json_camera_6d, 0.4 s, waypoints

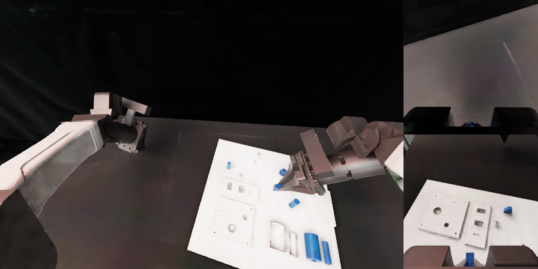R 215 139 458, -76 37 53, 6 -79 62, 9. L -215 49 607, 21 9 97, 91 33 -23, 11. Camera 550, 2 -63 -78
{"right": {"position": [0.215, 0.139, 0.458], "rotation": [-0.644, -0.500, -0.579, 0.055, -0.785, 0.617], "gripper": 0.009}, "left": {"position": [-0.215, 0.049, 0.607], "rotation": [0.344, -0.939, 0.010, 0.914, 0.333, -0.232], "gripper": 0.011}}

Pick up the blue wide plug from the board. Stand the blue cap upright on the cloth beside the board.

{"right": {"position": [0.199, 0.148, 0.453], "rotation": [-0.620, -0.440, -0.650, -0.098, -0.778, 0.621], "gripper": 0.000}, "left": {"position": [-0.217, 0.058, 0.617], "rotation": [0.351, -0.936, 0.007, 0.907, 0.339, -0.249], "gripper": 0.000}}
